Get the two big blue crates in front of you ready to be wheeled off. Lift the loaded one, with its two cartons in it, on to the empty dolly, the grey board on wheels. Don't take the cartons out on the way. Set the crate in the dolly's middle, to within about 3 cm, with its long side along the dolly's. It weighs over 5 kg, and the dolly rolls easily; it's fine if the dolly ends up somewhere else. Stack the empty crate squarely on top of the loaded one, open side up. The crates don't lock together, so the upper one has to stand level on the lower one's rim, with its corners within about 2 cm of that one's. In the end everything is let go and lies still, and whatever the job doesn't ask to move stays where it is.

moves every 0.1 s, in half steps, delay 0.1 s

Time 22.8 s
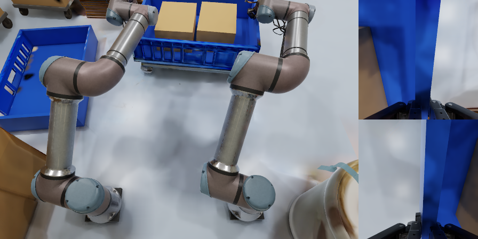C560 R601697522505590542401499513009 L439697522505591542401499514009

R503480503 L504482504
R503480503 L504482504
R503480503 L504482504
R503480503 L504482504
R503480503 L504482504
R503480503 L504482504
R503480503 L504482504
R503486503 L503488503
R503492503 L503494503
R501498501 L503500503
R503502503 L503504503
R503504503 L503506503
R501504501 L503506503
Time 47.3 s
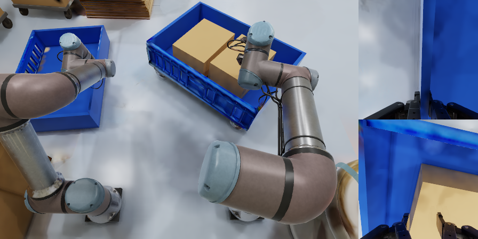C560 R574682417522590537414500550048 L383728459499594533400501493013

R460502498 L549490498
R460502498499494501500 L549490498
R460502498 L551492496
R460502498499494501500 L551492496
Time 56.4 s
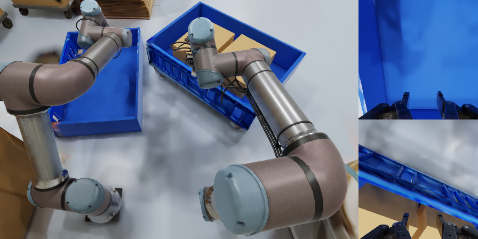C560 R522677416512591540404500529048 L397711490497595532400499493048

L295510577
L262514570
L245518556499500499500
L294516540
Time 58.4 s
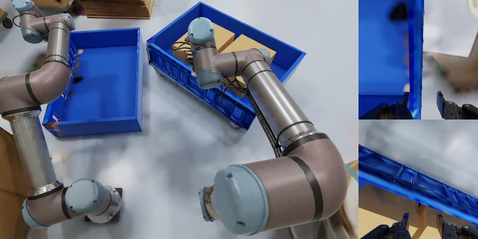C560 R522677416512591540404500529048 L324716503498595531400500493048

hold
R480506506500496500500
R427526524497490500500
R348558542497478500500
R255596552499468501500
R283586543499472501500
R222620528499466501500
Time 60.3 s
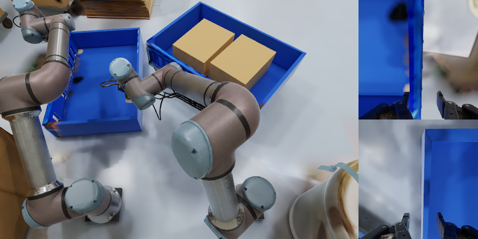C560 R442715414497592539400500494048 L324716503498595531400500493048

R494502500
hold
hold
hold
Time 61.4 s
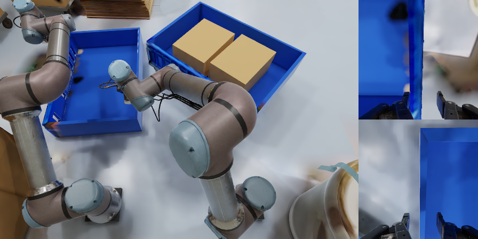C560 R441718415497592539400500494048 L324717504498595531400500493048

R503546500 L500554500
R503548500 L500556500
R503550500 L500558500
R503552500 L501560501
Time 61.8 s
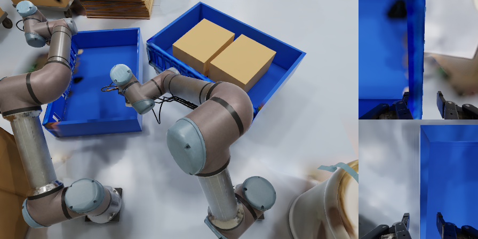C560 R441723415497592539400500494048 L324722504498595531400500493048

R503548500 L501556501
R504542501 L501550501
R504536501 L500544500
R503528500 L500536500
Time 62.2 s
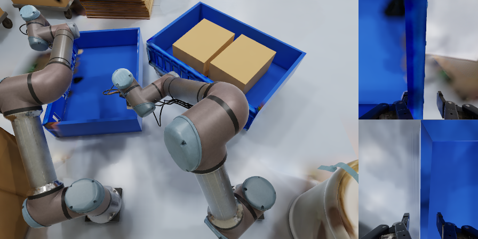C560 R441728415497592539400500494048 L324728504498595531400500493048

R503522500 L500530500
R503516500499500499460 L501522499500500500460
R503510500499500499460 L500516497500500500460
R503506500499500499460 L500512497500500500460
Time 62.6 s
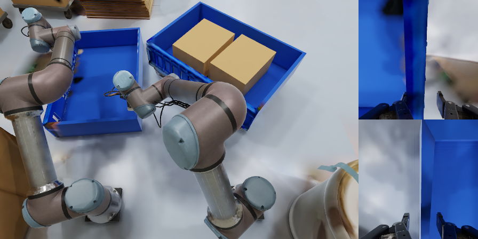C560 R441731415497592539400500494048 L324730504498595531400500493047

R503502500 L500508497
R503500500500500500467 L500504500500500500469
R503498500500500500483 L500500500500500500485
R503496500500500500487 L499498499500500500487
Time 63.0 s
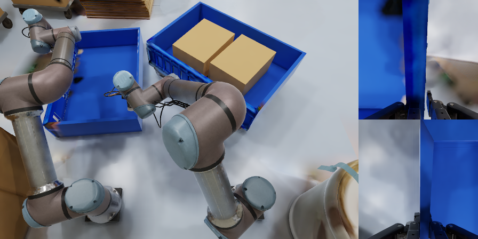C560 R441731415497592539400500494013 L324731504498595531400500493013

R503494500500500500487 L499498499500500500487
R503492500500500500487 L499494499500500500487
R501490499 L499492499
R501484499 L499486501
R501478499 L497480500
R500466500 L497468500
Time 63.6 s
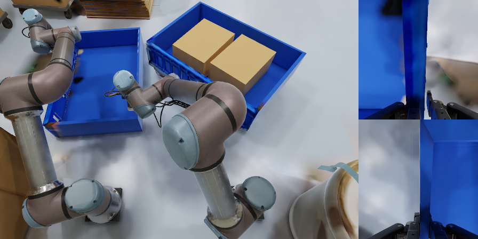C560 R442730415498592538400500494013 L324731504498595531400500493013

R499458501 L497456503
R499450501 L497446503
R499446501 L496440504
R499444501 L497438503
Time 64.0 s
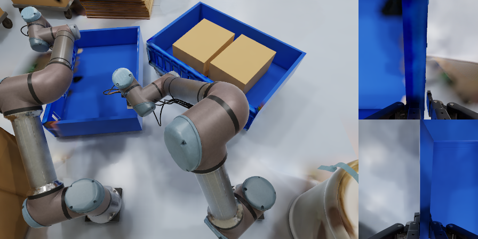C560 R442726414498592538400500494013 L324727503498595530400500493013

R499442501 L497438503
R499452501 L497448503
R499464501 L497460503
R499476501 L497470503
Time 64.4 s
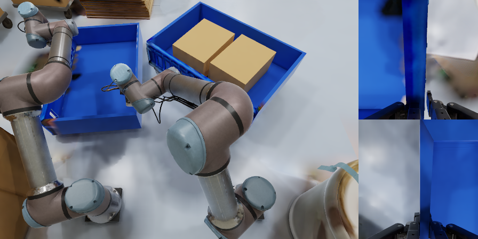C560 R442721415498592538400500494013 L324722503498595530400500493013

R499484501 L497478503
R499488501 L497482503
R499492501 L497486503
R500494500 L497490503
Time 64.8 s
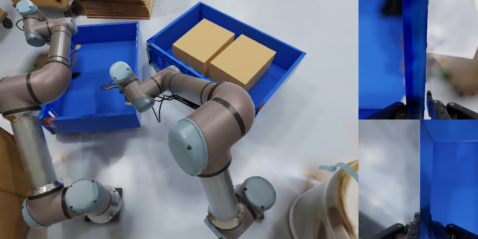C560 R442719415498592538400500494013 L324720504498595531400500493013

L497494503
L499496501
hold
hold
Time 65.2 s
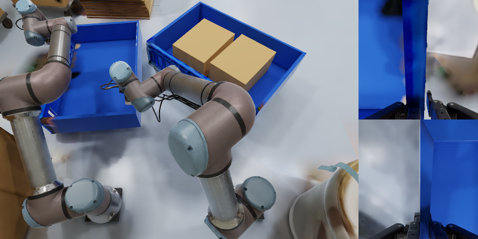C560 R442719415497592539400500494013 L324719504498595531400500493013

hold
R501496501 L496494499
R504492501500498500490 L494490494
R507484504500496500490 L491482486500496500490
R510476504500494500490 L488474480
R511470505500492500490 L487470473500492500490
R513466507500492500490 L484466471500490500490
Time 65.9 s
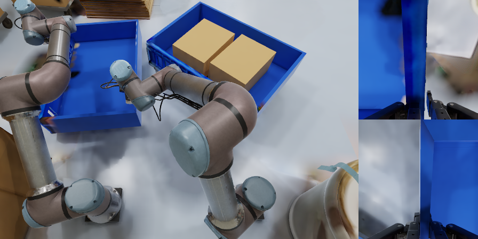C560 R442716415497592539400500492013 L324717502498595531400500492013

R514464505500490500490 L485464469500490500490
R514464505500490500490 L485464469500490500490
R516464507500490500490 L485464469500490500490
R513464507500492500490 L485464469500490500490
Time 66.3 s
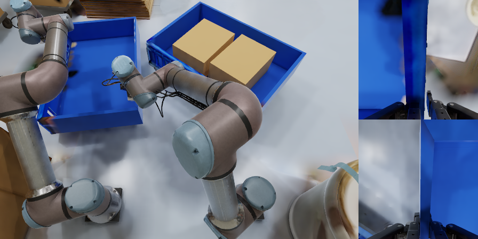C560 R444712416495592539401500488013 L323712499496595531401500489013

R514464508500492500490 L484464468500490500490
R513464507500492500490 L484464468500490500490
R514462508500492500490 L484464468500490500490
R514462508500492500490 L484464468500492500490
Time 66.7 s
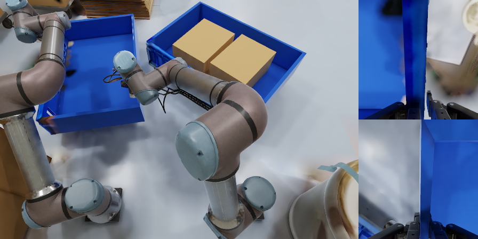C560 R446708417494592538401500485013 L321707496495595531401500485013

R514462508500492500490 L487464468500492500490
R513462510500492500490 L485464466500492500490
R513462510500492500490 L485464466500490500490
R513464510500492500490 L485464466500490500490
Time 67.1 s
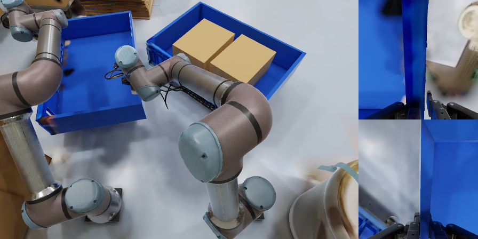C560 R447703418493592538402500481013 L320703492494595531402500482013

R511464508500492500490 L487464468500490500490
R511464508500492500490 L487464468500490500490
R511462508500490500490 L487464468500490500490
R511462508500490500490 L487464468500490500490
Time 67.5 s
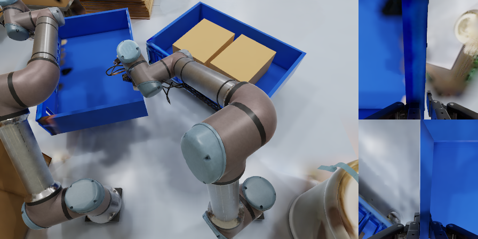C560 R449699419491592538402500478013 L319698488493595531402500478013

R511462508500490500490 L487464468500490500490
R511462508500492500490 L487466468499492501490
R511462508500492500490 L487466468499492501490
R511462508500492500490 L487466468499492501490
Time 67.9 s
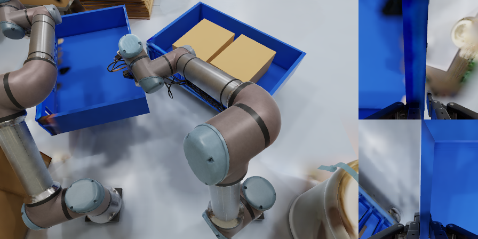C560 R450694420490592537403500474013 L318693485492595530403500475013

R511462511501492501490 L488466466500490500490
R511462511501492501490 L488466466500490500490
R511462511501492501490 L488466466500490500490
R511462511500492500490 L488466466500490500490
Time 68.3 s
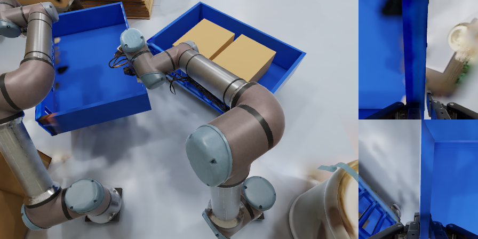C560 R451689421488592537404500471013 L317689481491595530404500471013

R511462511500492500490 L488464466500490500490
R511462511500490500490 L490464465500490500490
R511462511500490500490 L490464465500490500490
R510462510500490500490 L490466465500490500490
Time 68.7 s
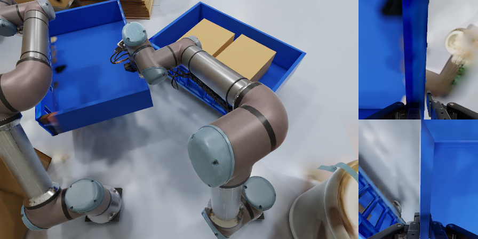C560 R452685422487592537405500467013 L316684477490595530405500468013

R513462510500492500490 L491466466500490500490
R514462511500492500490 L494466466500490500490
R516462512500492500490 L497466466500490500490
R517462514500492500490 L497466466499490501490
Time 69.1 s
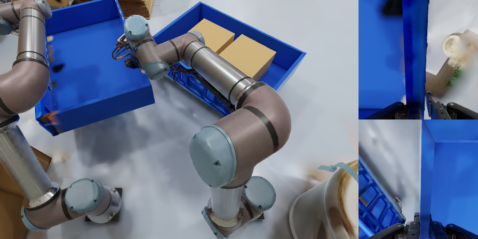C560 R454680423486592536407500464013 L316680473489595530407500464013

R517462514500492500490 L498466465499490501490
R517462514500490500490 L499466466499490501490
R521462515500490500490 L502466466500490500490
R524462515501490501490 L505468466500492500490
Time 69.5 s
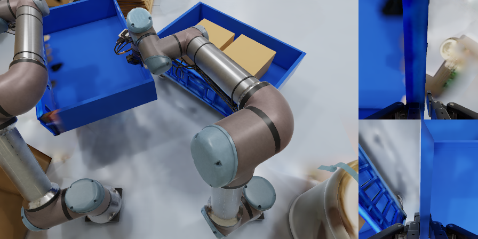C560 R456676425484592535408500460013 L316675469487595529408500460013

R527462515501490501490 L509468467500492500490
R527464515501492501490 L511468469500492500490
R531466516500492500490 L514470469500490500490
R533466518500492500490 L517472471500490500490
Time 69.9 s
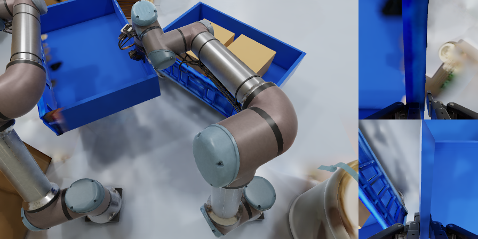C560 R459671426483592535410499457013 L317671466487595529410500457013

R536468518500492500490 L519472471500490500490
R536470518500492500490 L521474473499490501490
R538472518500492500490 L524476476499492501490
R541474518501492499490 L527478476499492501490
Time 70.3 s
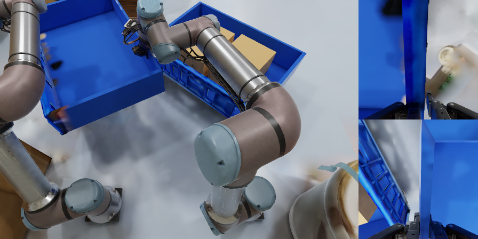C560 R463668428481592534411499454013 L320667462486595528411500454013

R541476518501492499490 L528480477500492500490
R541476518501494499490 L529482478500492500490
R544480518500494500490 L532484481500492500490
R546482516 L534488483500494500490
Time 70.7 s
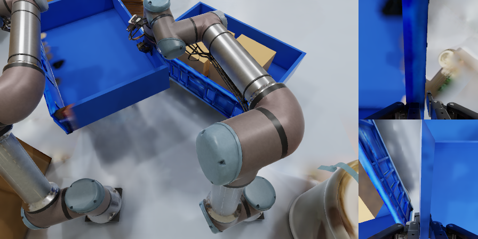C560 R468665430481592534413500451013 L324664460485595528413500451013

R547484518500494500490 L537488485499494499490
R547486518 L537490485497494500490
R547488518 L538492487
R548490516501496501490 L538496490499494501490
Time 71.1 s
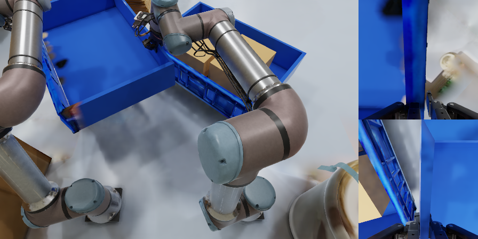C560 R473663432480592533414500449013 L328662458484595527414500449013

R548492516 L539498491
R550494515501496501490 L541500492
R550496515 L542500494500496500490
R550498515500496500490 L541500495
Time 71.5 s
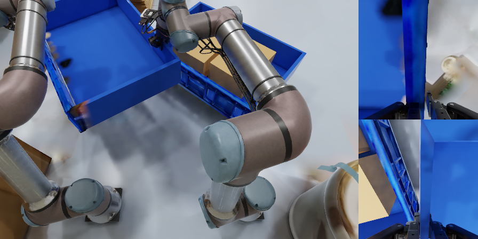C560 R479662434479592533415499448013 L333661457484595527415500448013

R550500515 L542500497500496500490
R550500515 L542502497
R550502515500496500490 L542502497
R550502515 L544502498500496500490
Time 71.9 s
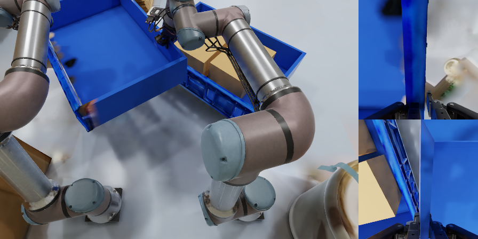C560 R484661435478592533416499446013 L339661457484595526415500447013

R550502515 L544504498
R550502515 L542504499
R550502515500496500490 L542504499500496500490
R548504513 L542504499
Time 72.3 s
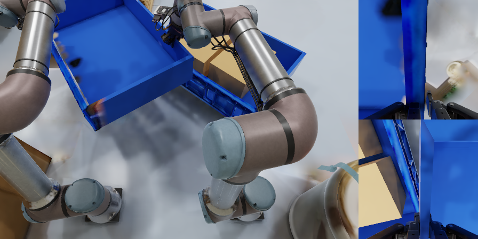C560 R490661437478592532416499445013 L344661456483595526416500446013

R548504513 L542504499499496501490
R550504512 L542504499
R550504512 L544504498499496501490
R551502513500498500490 L544506498
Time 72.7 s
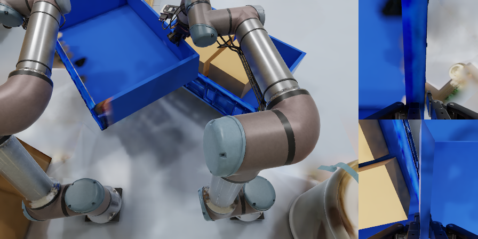C560 R496661438478592532417499444013 L350661456483595526417500445013

R551502513 L544506498
R550502515500496500490 L544506498500496500490
R550502515 L544506498
R550502515 L544506498
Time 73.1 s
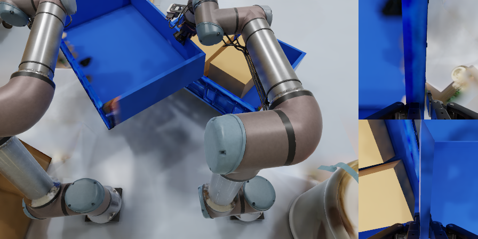C560 R502661440477592532418499443013 L355661456483595526417500444013

R550504515 L544504498500496500490
R550504515500498500490 L544504498
R550504515 L545504499
R551504513500498500490 L544504498499496501490
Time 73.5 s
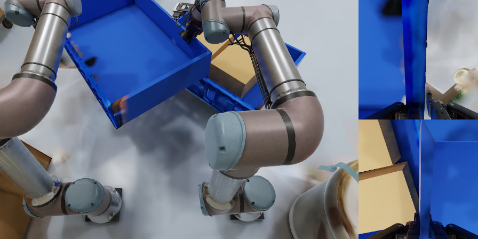C560 R507661442477592532418499442013 L361661456483595526418501443013

R551504513 L544506498
R551502513500496500490 L544506498
R550502515 L544506498499496501490
R548502513 L544506498
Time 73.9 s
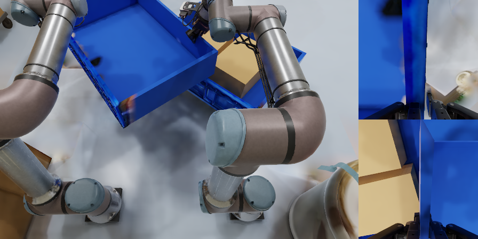C560 R513662443476592531419499441013 L367661456482595525419500442013

R550502515 L544506498
R550500515501498499490 L544504498500496500490
R550500515 L544504498
R550500515501496499490 L544504498
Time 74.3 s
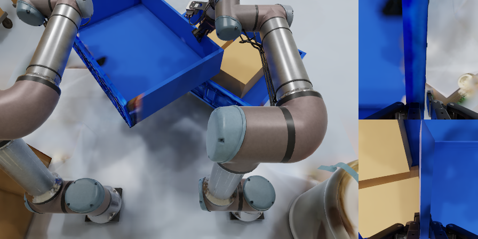C560 R519662444476592531420499441013 L372661456482595525419500441013

R550502515 L544506498500496500490
R550502515 L544506498
R551502516 L544506498
R550504518 L544506498
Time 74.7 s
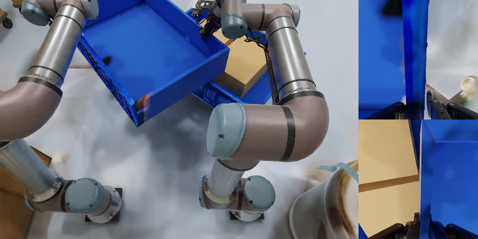C560 R525662446476592531420500439013 L378661456482595525420501440013

R550504518500498500490 L544506498499496501490
R550504518 L544506498
R550504518 L545506499
R551502516500496500490 L545506499
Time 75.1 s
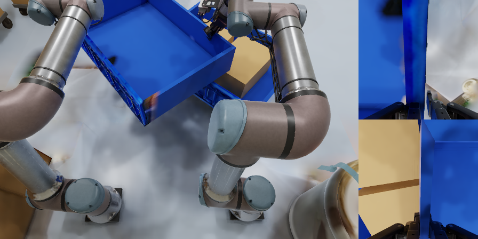C560 R530662447476592531421500439013 L383661456481595525421501439013

R551502516 L547506498499496501490
R551502516 L547506498
R551502516 L545504496
R548504516500498500490 L544504498
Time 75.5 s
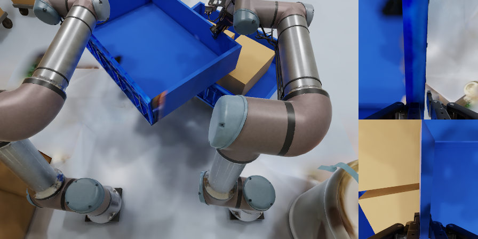C560 R536662449476592530422500438013 L389661456481595525422500438013

R548504516 L544504498500496500490
R548504516500496500490 L544506498
R548504516 L545506496
R550504518 L547506498
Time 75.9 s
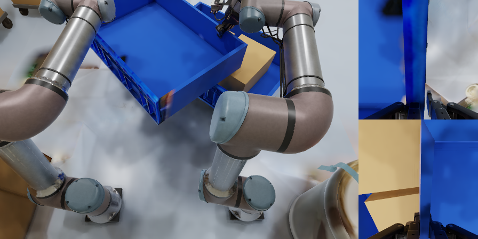C560 R542662451475592530422500437013 L395661455481595525422500437013

R551502516 L547506498499496501490
R551502516 L547506498
R551502516500498500490 L547506498
R548502516 L545504499
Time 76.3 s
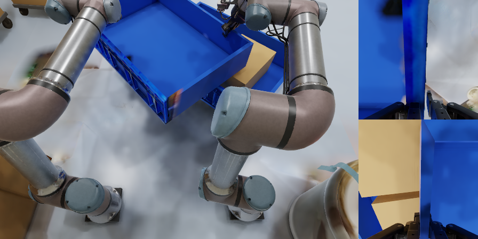C560 R548662452475592530423500436013 L400661455480595524423500436013

R548504516500496500490 L545504499500496500490
R548504516 L545504499
R550504518 L547504501
R551504516 L547504501
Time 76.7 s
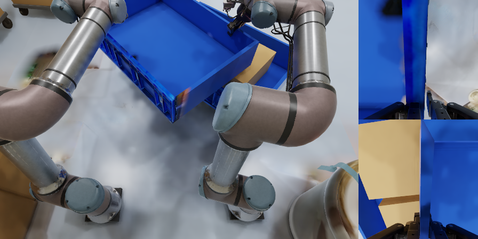C560 R553662454475592529424500435013 L406661455480595524424500435013

R551504516500496500490 L547504501499496501490
R551504516 L547506501
R551504516 L547506501
R548504516 L547508501
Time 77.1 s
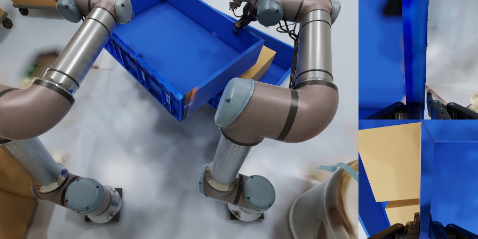C560 R559662455474592529425500434013 L412661455480595524425500434013

R548502516 L547508501499496501490
R548502516500498500490 L547508501
R550502518 L547508501
R550502518501496501490 L548506499
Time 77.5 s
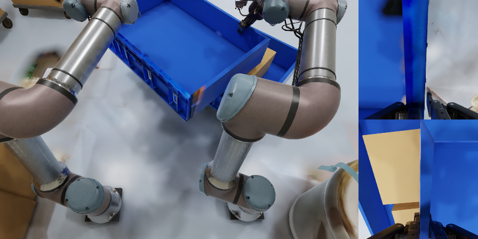C560 R565662457474592529425500433013 L417661454479595524425500433013

R551504516 L548506499500496500490
R551504516 L548506499
R551504516 L548508499
R548504516500496500490 L547508501
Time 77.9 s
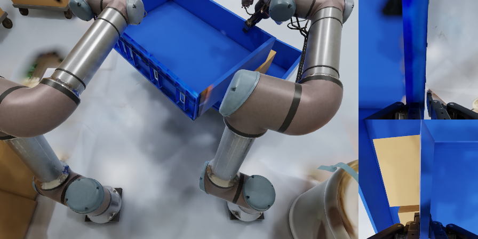C560 R570662458473592529426500432013 L423661454479595524426501433013

R548504516 L547508501499496501490
R548504516 L547506501
R548504516 L547506501
R551504516 L547506501
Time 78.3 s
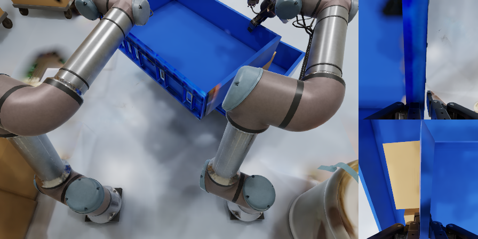C560 R576662460473592528427500432013 L429661454479595523427500432013

R551504516500498500490 L548506499499496501490
R551502516 L550508501
R551502516500496500490 L550508501
R550502518 L548508499
